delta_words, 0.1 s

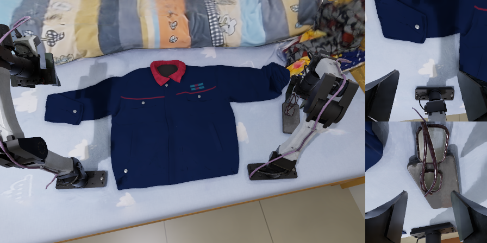R 511 891 533, 2 100 6, 89 0 -46, 65. L -487 645 467, -1 87 49, 100 -1 5, 87. Camera 964, 0 90 44, 100 0 0

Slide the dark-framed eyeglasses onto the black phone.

R left 1 down 15 near 7 tipnear 1 close 4
